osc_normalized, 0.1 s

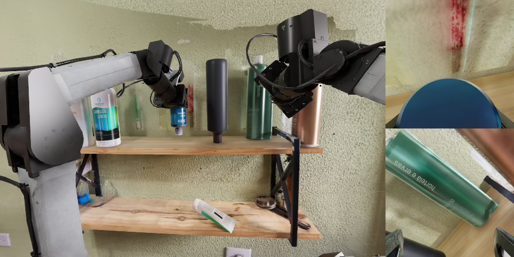R 250 -230 457, 96 -25 -11, -25 -61 -75, 80. L 409 51 427, 85 -28 -44, -31 -95 1, 57. Camera -234 5 444, 99 -1 -16, -1 -100 -2

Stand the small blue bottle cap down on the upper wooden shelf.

[0.000, -0.016, 0.000, -0.012, 0.018, -0.007, -0.62, 0.005, 0.000, -0.019, 0.000, 0.000, 0.000, 0.16]
